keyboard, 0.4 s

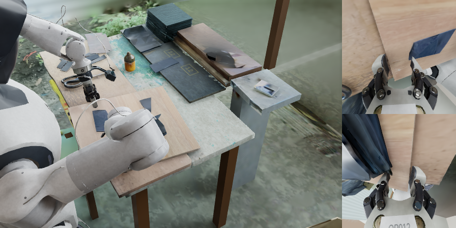R -168 1013 888, -8 96 25, 30 26 -92, 53. L -319 1011 1220, 23 94 -25, 28 -31 -91, 60. Camera 1035, 0 66 75, 100 0 0

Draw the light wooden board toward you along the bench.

R> d18 f3 s4 k1 e1 l2 x3 L> a2 f1 w6 i1 q1 x4
